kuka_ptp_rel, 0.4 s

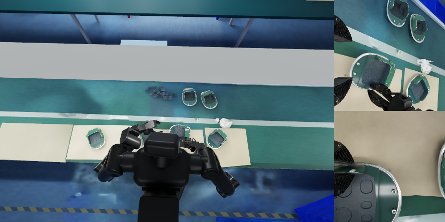R joints 31 -34 25 -123 52 25 44, 219 -141 77, 31 32 -90, 95 0 32, 17. L joints 15 30 -26 -148 -31 58 -62, 277 37 272, 25 -64 -73, -95 -29 -7, 61. Camera -33 -22 1506, 34 1 -94, 3 -100 0

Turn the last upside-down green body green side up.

R: PTP_REL {A1 -8.66, A2 1.40, A3 2.30, A4 1.97, A5 0.13, A6 7.68, A7 20.02}
R: GRIP(0.0)
L: GRIP(61.5)
